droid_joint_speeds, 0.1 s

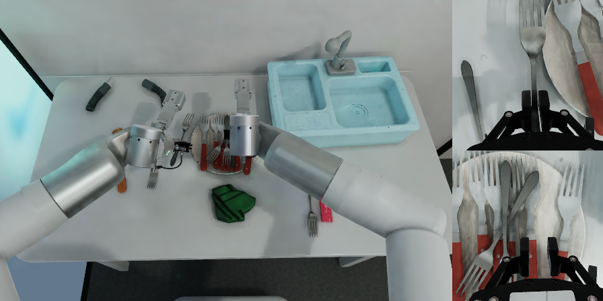R joints 78 13 -87 -71 130 26 -67, 587 -20 88, 53 1 -85, 2 -100 0, 17. L joints -76 39 88 -87 -116 40 45, 565 150 69, 51 -13 -85, -24 -97 0, 7. Camera 145 8 851, 45 1 -89, 2 -100 0

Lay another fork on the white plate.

[-0.03, 0.54, 0.04, -0.67, 0.11, -0.02, -0.11, 0.75, 0.00, 0.00, 0.00, 0.00, 0.00, 0.00, 0.00, 1.00]
